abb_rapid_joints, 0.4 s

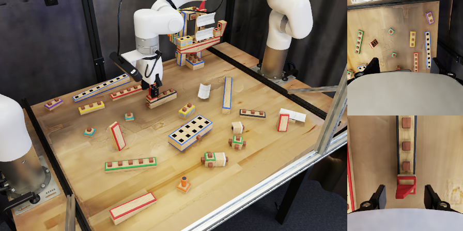R joints -6 32 -3 86 1 54 -12, 108 49 73, 0 0 -100, -100 -2 0, 57. L joints 28 -29 6 76 3 105 41, 180 312 441, 0 1 -100, 99 -10 0, 89. Camera -679 499 700, 63 -45 -64, -58 -82 0
T_ROB_R: MoveAbsJ [-6.4,31.7,-2.6,86.1,1.1,53.9,-12.2], vmax, fine, tool0;
T_ROB_R: g_MoveTo 57.3;
T_ROB_L: MoveAbsJ [28.0,-29.4,6.4,76.5,2.9,105.4,40.5], vmax, fine, tool0;
T_ROB_L: g_MoveTo 88.8;

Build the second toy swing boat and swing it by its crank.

T_ROB_R: MoveAbsJ [-6.7,33.5,-2.2,84.3,1.2,50.4,-11.7], vmax, fine, tool0;
T_ROB_R: g_MoveTo 17.7;
